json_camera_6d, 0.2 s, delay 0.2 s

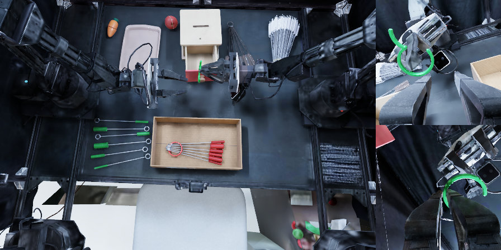R 46 -171 716, -99 -3 10, -8 77 -63, 3. L -13 -121 704, 100 4 -1, -4 100 1, 28. Camera 831, -1 -25 -97
{"right": {"position": [0.046, -0.171, 0.716], "rotation": [0.058, 0.637, 0.769, -0.083, 0.770, -0.632], "gripper": 0.003}, "left": {"position": [-0.013, -0.121, 0.704], "rotation": [-0.013, 0.012, -1.000, -0.044, 0.999, 0.012], "gripper": 0.028}}

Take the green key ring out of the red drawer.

{"right": {"position": [0.046, -0.173, 0.714], "rotation": [0.049, 0.639, 0.768, -0.083, 0.769, -0.634], "gripper": 0.000}, "left": {"position": [-0.013, -0.122, 0.702], "rotation": [-0.013, 0.011, -1.000, -0.039, 0.999, 0.011], "gripper": 0.029}}
